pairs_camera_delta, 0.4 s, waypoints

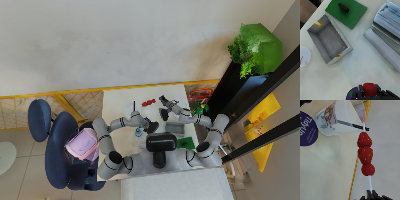R 81 -11 1240, -41 -32 86, -32 -83 -46, 5. L 1 218 1224, 26 35 90, -60 79 -13, 31. Camera 1277, -2 -52 -85

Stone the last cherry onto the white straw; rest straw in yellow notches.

R: position x=+0 y=+0 z=+0 grip=-5 | L: position x=-89 y=-93 z=-38 rotation rx=-1.2 ry=-1.0 rz=-24.2 grip=-31
